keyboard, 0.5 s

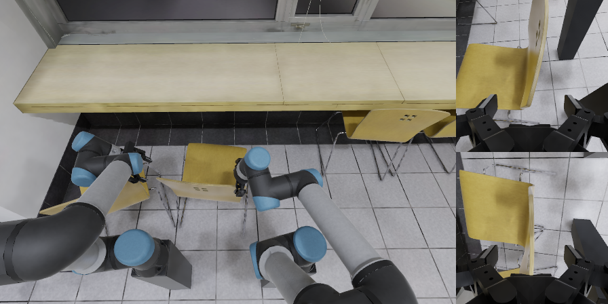R 29 919 450, -21 96 20, 1 20 -98, 85. L -354 936 509, 60 80 2, -6 6 -100, 85. Camera 1090, 0 84 54, 100 1 0

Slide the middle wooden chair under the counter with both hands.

R> a4 f24 w4 x1 L> d16 f20 i2 e3
